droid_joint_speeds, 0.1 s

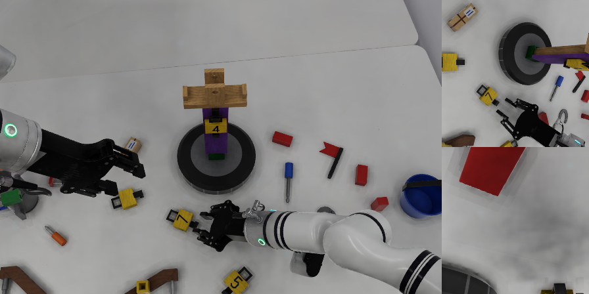R joints 17 107 -129 -75 -116 -31 -46, 334 -24 32, 34 62 -71, -88 48 -1, 27. L joints -46 -77 99 96 87 87 117, 325 76 295, 4 -56 -83, 19 -81 55, 43. Camera 93 -28 799, 46 -5 -89, -11 -99 0

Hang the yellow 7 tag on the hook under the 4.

[0.17, 0.19, 0.00, 0.39, 0.17, 0.14, -0.25, 0.57, 0.00, 0.00, 0.00, 0.00, 0.00, 0.00, 0.00, 0.34]
